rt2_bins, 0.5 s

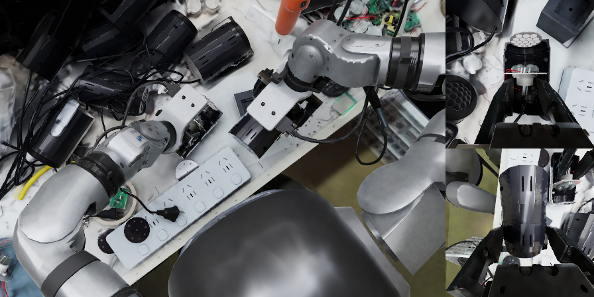R 198 -150 107, -9 32 -94, 96 27 0, 68. L 272 -15 32, 13 -45 -89, -96 -29 1, 37. Camera 101 14 761, 14 -9 -99, -53 -85 0

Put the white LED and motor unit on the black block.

0 128 128 128 128 128 128 168 128 127 128 128 128 128 216
